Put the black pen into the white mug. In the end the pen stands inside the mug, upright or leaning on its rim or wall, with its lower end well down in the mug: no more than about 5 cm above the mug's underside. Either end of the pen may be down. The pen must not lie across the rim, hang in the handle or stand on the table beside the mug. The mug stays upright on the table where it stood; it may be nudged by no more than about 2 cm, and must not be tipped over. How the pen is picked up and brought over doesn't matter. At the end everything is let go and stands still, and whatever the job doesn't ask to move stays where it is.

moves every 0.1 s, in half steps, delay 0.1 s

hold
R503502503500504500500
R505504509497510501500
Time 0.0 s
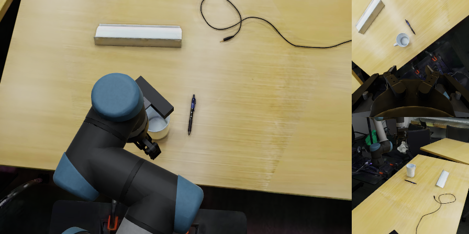C574 R478705295499600501572502431085

R511506516496516500500
R515508522494524499500
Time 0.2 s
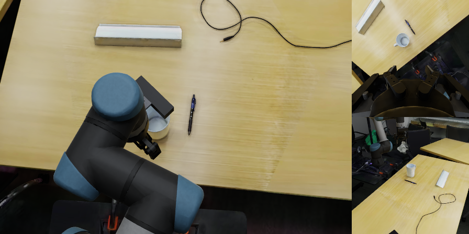C574 R479705295499600501571502430085

R520512528493532501500
R524516536491540500500
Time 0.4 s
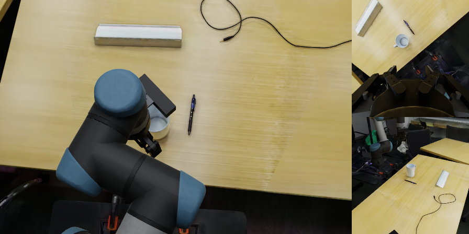C574 R479706296498600500568501427085

R527520542489546500500
R531524548487552499500
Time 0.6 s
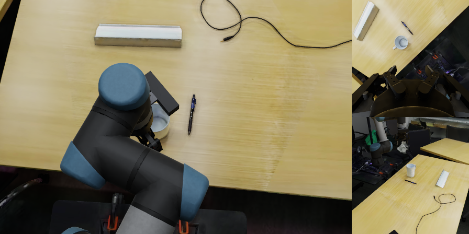C574 R481706298498600498562500421085

R536528553486558498500
R540534559486564498500
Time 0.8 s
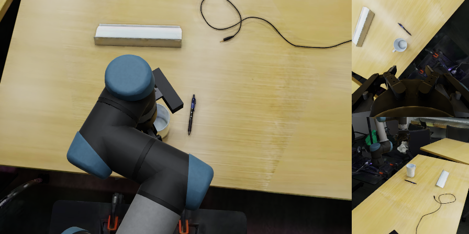C574 R483708301498600496553498415085

R542540564484568497500
R545546567483574495500
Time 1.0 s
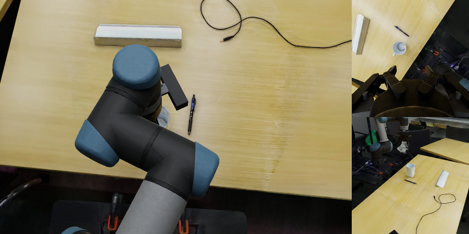C574 R485709304498600493542495409085

R548552571481576494500
R550558572480580491500
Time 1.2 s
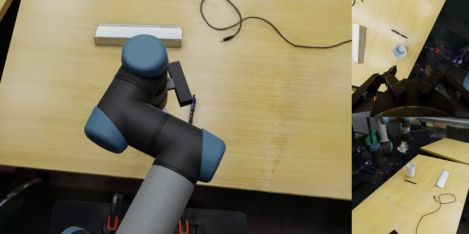C574 R487712308497599490528492404085

R551566574481582489500
R553572575479586489500
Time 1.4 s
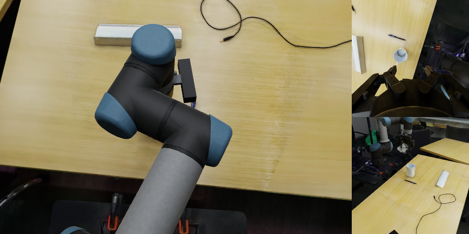C574 R490715313497599487512487401085

R553580575478588486500
R554586576479588484500
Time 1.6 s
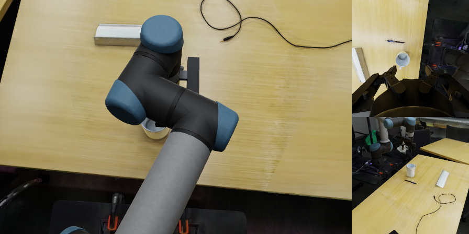C574 R493719317497599483494483402085

R553592575477588482500
R553598573476588481500
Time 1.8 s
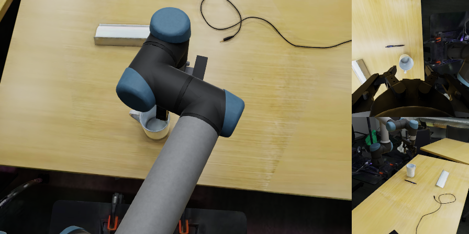C574 R496724322496598479475479405085

R552604571476588479500
R549610567475588476500
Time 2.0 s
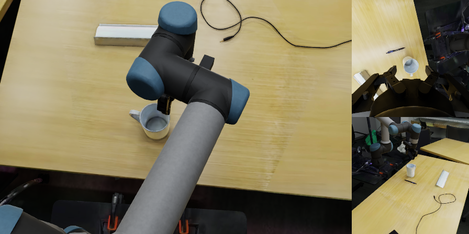C574 R500730327496597476458476413085

R548614565476586474500
R546618559476584474500
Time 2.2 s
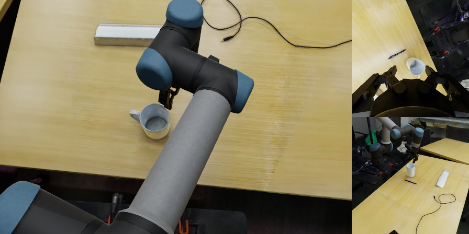C574 R503736331495596472441474423085

R543620556477582473500
R541620551477578473500
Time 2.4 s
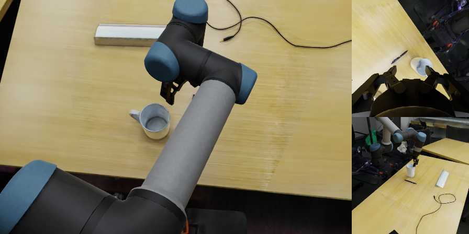C574 R505743335495595468427474436085

R539620545477576473500
R535618541480572472500
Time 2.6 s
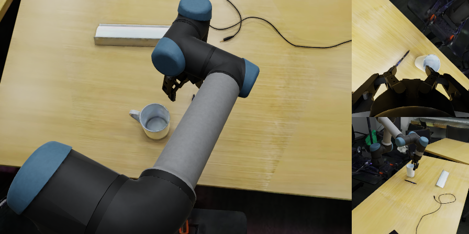C574 R508750338495593464416476451085

R532616536480568472500
R530614531481564472500
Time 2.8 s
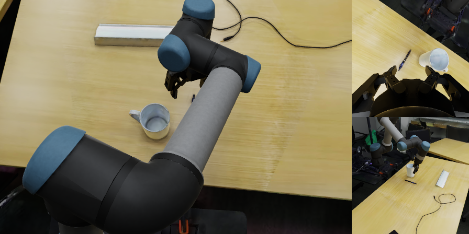C574 R510757341494592461409479465085

R526608526481560474500
R524602521482554475500
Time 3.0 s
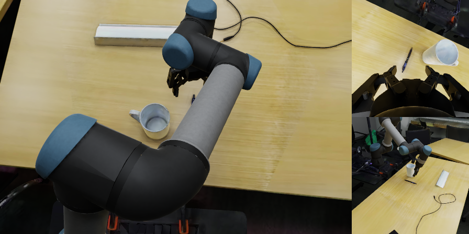C574 R512763343494591458404484479085

R521594518484548478500
R518586514485542478500
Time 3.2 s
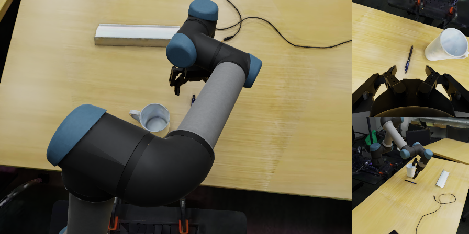C574 R513769344494589456401488491085

R515576511486536481500
R512564507489530484500
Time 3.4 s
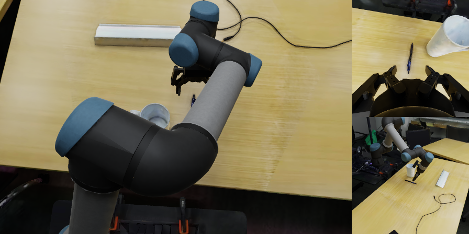C574 R514774345494588454400493500085

R508552506492524488500
R507538503493518491500
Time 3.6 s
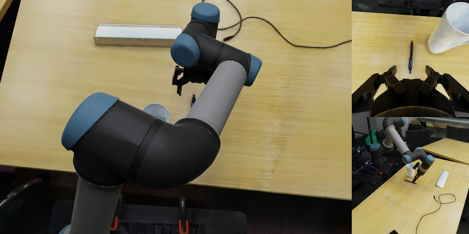C574 R515778346494587452400496507085

R504526502496512494500
R503516499497508497500
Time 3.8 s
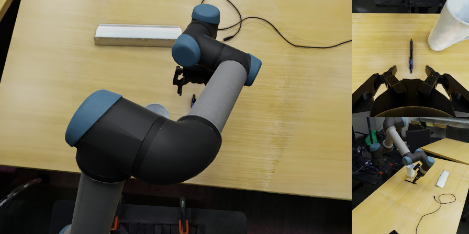C574 R515781346493587451401499511085

R503510499
R501506498
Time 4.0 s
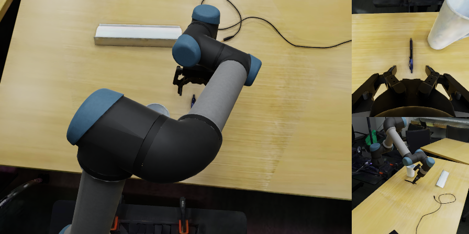C574 R516782346493587451401500513085

R501504498
R501504498
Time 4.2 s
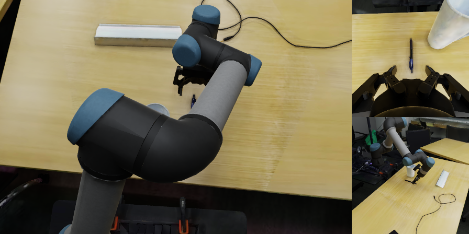C574 R516782346493587451401500513085

hold
hold
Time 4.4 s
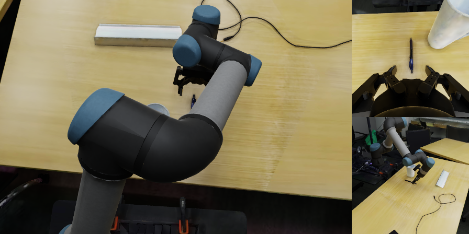C574 R516782346493587451401500514085

hold
hold
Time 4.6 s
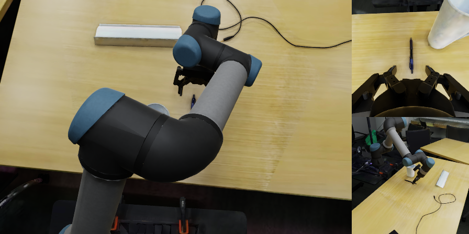C574 R516782346493587450401500514085

hold
R499500497500498500460
R499500497500498500460
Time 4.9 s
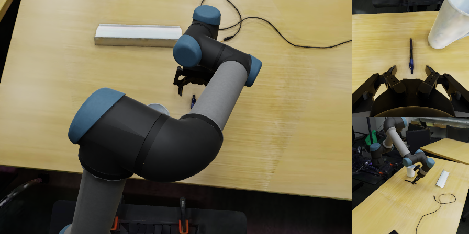C574 R516782346493587450401500514085

R498502495500498500460
R498502495
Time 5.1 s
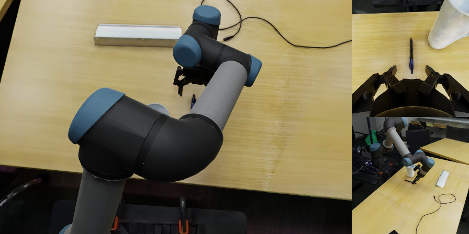C574 R516782346493587450401500513080

R497502492500500500460
R496502494500500500473
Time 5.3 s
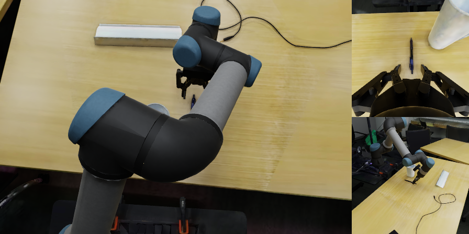C574 R516783346493586450401500513052

R496502494500500500487
R498502495500500500487
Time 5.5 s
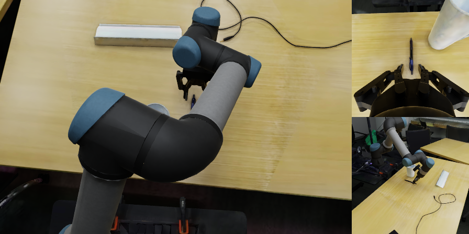C574 R516783345493586450401500513041

R498502495500500500495
R498502495
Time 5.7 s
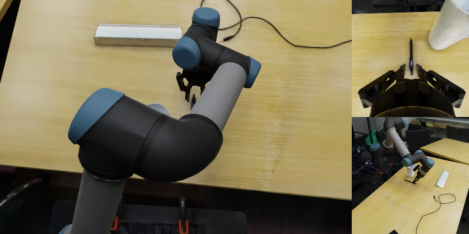C574 R515783345493586450401500513032

R498502495
R498502495
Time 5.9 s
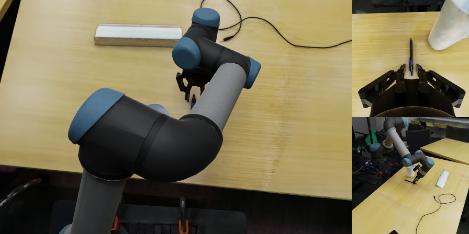C574 R515784345493586450401500513032

R498502495
R498502495
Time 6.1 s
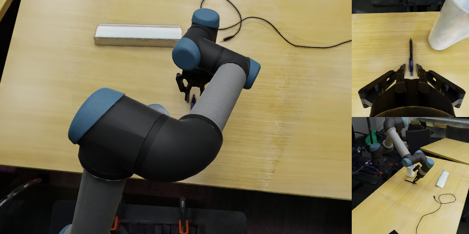C574 R515784344493586450401500513032

R500502496
R500502496
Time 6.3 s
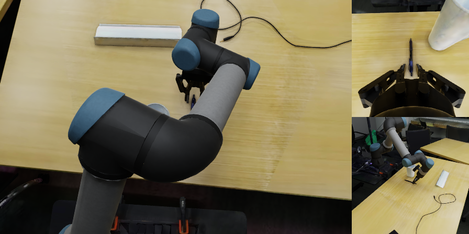C574 R515784344493586450401499513032

R500502496
R501504498
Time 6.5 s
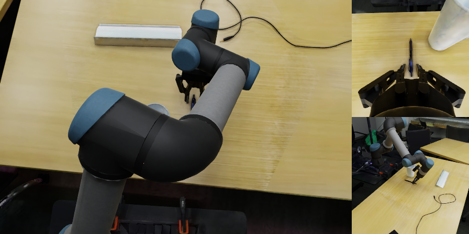C574 R515785344493586450401499513032

R501504498
hold
